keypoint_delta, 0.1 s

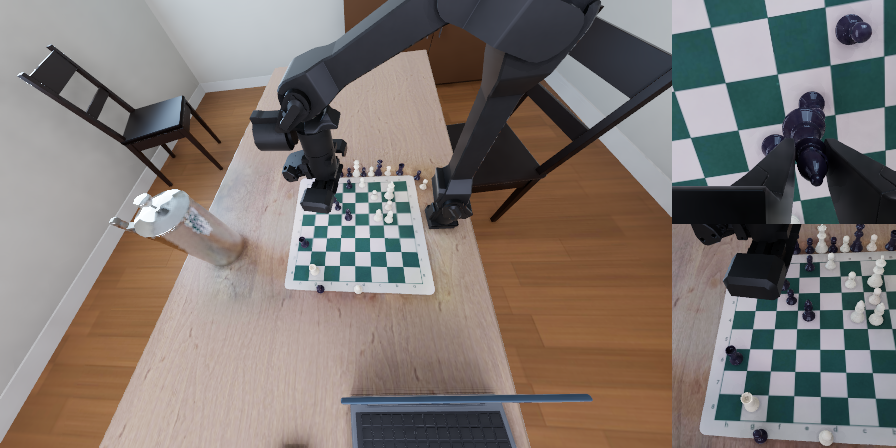R -51 384 292, 4 100 1, 22 -1 98, 11. Camera 473, -9 88 47, 99 10 0

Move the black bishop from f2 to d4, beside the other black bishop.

R505500499502500505500500496
